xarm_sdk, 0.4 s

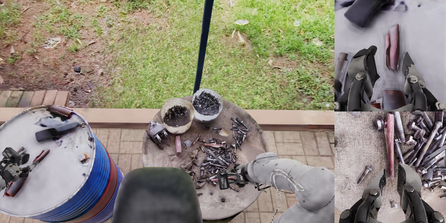R 314 -296 32, 8 35 -93, 98 15 13, 19. L 377 599 30, 73 -40 -56, -53 -84 -9, 38. Camera 64 -34 1136, 46 2 -89, 2 -100 -1
right.set_servo_cartesian([314.4, -295.8, 32.4, 171.8, -19.5, 101.3])
right.set_gripper_position(131)
left.set_servo_cartesian([376.7, 599.3, 30.2, -170.5, -55.6, -40.1])
left.set_gripper_position(269)

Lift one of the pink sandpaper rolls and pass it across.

right.set_servo_cartesian([313.8, -296.3, 15.0, 172.2, -19.8, 100.8])
right.set_gripper_position(0)
left.set_servo_cartesian([378.2, 545.3, 96.8, -179.9, -51.9, -31.8])
left.set_gripper_position(210)
